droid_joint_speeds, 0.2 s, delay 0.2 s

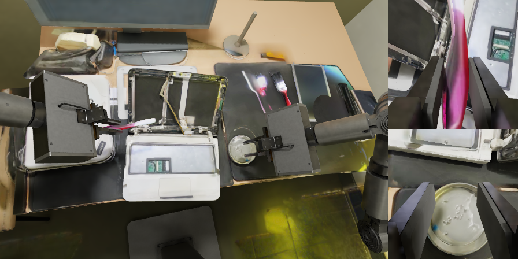R joints 122 -79 -97 -98 47 111 -63, 401 -177 108, 12 50 -86, 99 -4 11, 26. L joints -117 -79 125 -107 -54 89 36, 485 152 157, 5 -65 -76, -100 -7 0, 15. Camera 305 91 652, 29 -22 -93, -18 -97 17

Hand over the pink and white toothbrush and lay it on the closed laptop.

[0.00, 0.00, -0.01, -0.02, -0.05, 0.02, 0.05, 0.67, 0.00, 0.16, -0.46, 0.46, -0.16, -0.01, 0.54, 1.00]
